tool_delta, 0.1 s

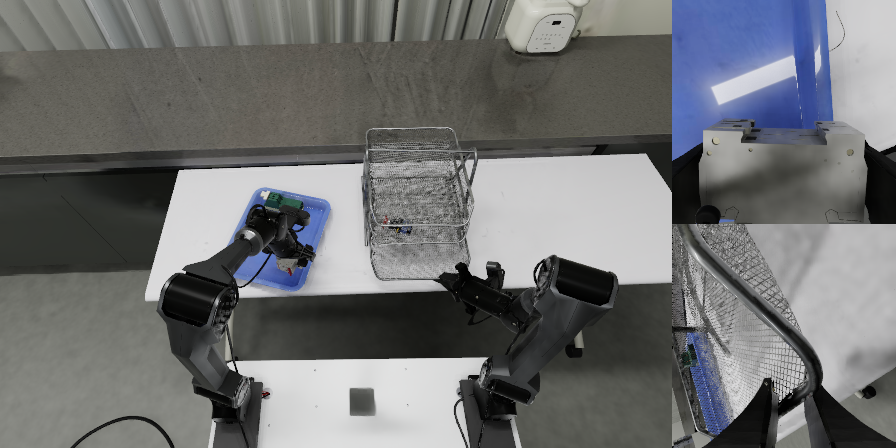R 270 915 445, -54 52 66, 31 85 -42, 14. L -134 859 488, 10 98 20, 92 -1 -38, 75. Camera 956, -2 83 56, 100 2 0

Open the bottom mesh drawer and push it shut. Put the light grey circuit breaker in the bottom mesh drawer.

R490506492500499499486 L512531490500502505458
